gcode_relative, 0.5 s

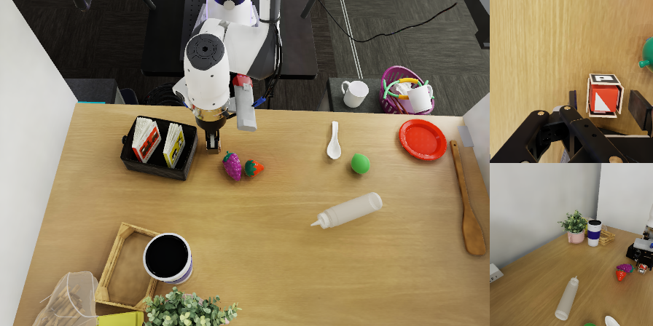R 493 -41 35, -3 1 -100, 100 6 -3, 56. Camera 949 -1 828, -44 5 -90, 1 100 5

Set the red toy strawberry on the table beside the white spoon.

G91 G1 X46.9 Y60.8 Z58.5 A-0.1 B-0.9 C7.9 S72.2
